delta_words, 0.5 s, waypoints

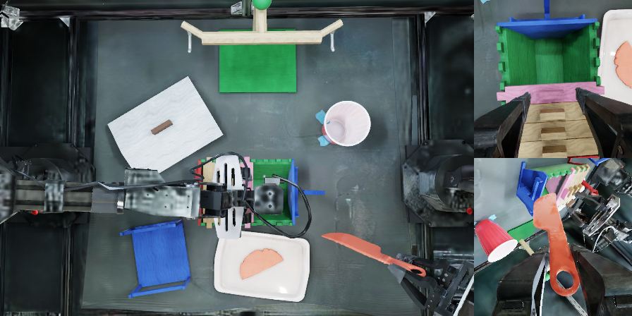R 265 651 -143, -74 57 37, -68 -64 -37, 21. L 6 758 -24, 44 90 0, 1 0 -100, 49. Camera 900, -2 100 7, 100 2 0

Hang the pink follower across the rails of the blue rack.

R right 0 close 21 L left 4 down 34 tipleft 2 open 1
